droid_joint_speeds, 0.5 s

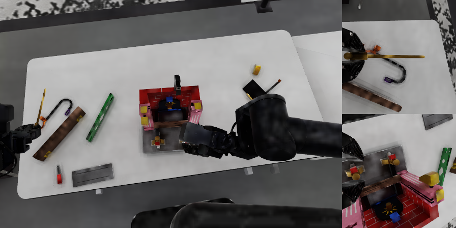R joints -41 -45 67 -131 -60 68 -25, 336 -38 153, 38 38 -84, 88 -43 21, 33. L joints -24 69 -44 -83 62 29 -2, 490 488 99, 57 -6 -82, -25 -96 -11, 14. Camera 141 58 925, 35 -7 -93, -19 -98 0

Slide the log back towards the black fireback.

[-0.57, 0.74, 0.40, 0.80, -0.03, 0.51, 0.19, 0.62, 0.05, 0.10, -0.16, -0.07, -0.55, -0.45, -0.36, 1.00]
